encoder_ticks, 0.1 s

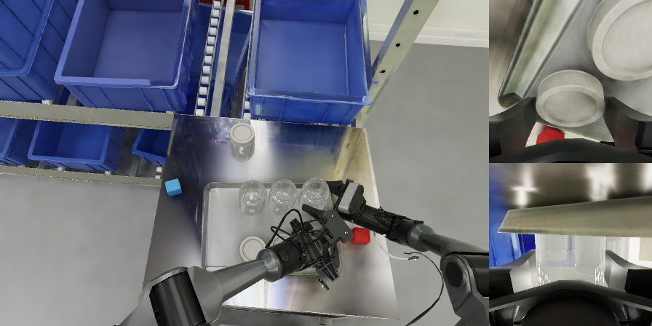R joints 2 118 -50 -71 -62 26, 398 -114 55, 44 86 -28, -89 45 -1, 74. L joints -58 123 -90 4 37 -9, 264 -124 31, 25 -34 -91, 81 59 0, 75. Camera 73 58 819, 48 3 -88, 7 -100 1
2075,3393,1474,1237,1345,2343,74,1385,3451,1027,2095,2466,1945,75

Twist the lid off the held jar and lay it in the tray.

2078,3400,1484,1257,1339,2325,86,1390,3446,1031,2077,2476,1948,86
